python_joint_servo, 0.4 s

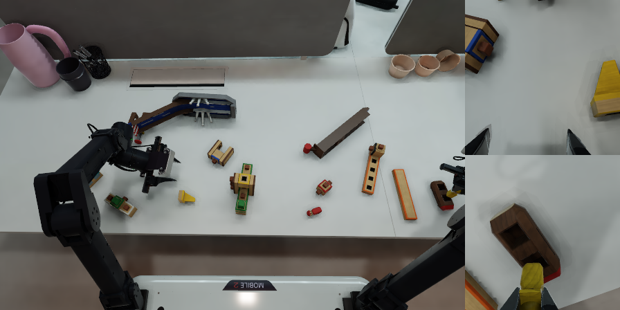R joints -45 119 104 -74 -1 -18, 287 -587 82, -2 0 -100, -44 -90 1, 17. L joints 6 113 78 -57 46 115, 364 224 59, 3 -72 -70, -96 18 -22, 55. Camera 2 7 865, 46 4 -89, 1 -100 -4
right.servo_j([-0.778, 2.073, 1.811, -1.291, -0.015, -0.321])
right.gripper.move(0.017)
left.servo_j([0.113, 1.971, 1.363, -1.000, 0.802, 2.001])
left.gripper.move(0.055)

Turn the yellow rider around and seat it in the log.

right.servo_j([-0.774, 2.077, 1.843, -1.308, -0.030, 0.026])
right.gripper.move(0.000)
left.servo_j([0.216, 1.911, 1.418, -1.150, 0.575, 2.183])
left.gripper.move(0.056)
